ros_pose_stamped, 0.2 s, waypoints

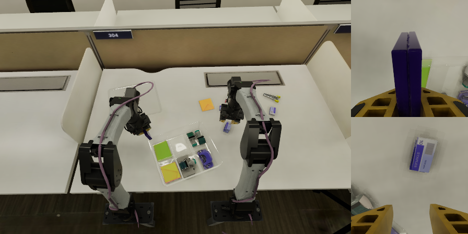R 385 -237 116, 0 1 -100, -22 -97 -1, 35. L 334 164 136, 9 -21 -97, 44 -86 23, 14. Camera -91 14 915, 54 1 -84, -2 -100 -2
right_pose: {position: {x: 0.3848, y: -0.2369, z: 0.1158}, orientation: {x: -0.994, y: 0.113, z: -0.001, w: 0.006}}
right_gripper: {position: 0.0351}
left_pose: {position: {x: 0.3344, y: 0.1637, z: 0.1358}, orientation: {x: 0.965, y: 0.233, z: 0.020, w: 0.116}}
left_gripper: {position: 0.0138}

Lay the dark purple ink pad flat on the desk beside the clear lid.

right_pose: {position: {x: 0.3924, y: -0.2512, z: 0.0894}, orientation: {x: -0.985, y: 0.173, z: 0.006, w: 0.003}}
right_gripper: {position: 0.0355}
left_pose: {position: {x: 0.3528, y: 0.1832, z: 0.1458}, orientation: {x: 0.956, y: 0.215, z: 0.058, w: 0.192}}
left_gripper: {position: 0.0071}
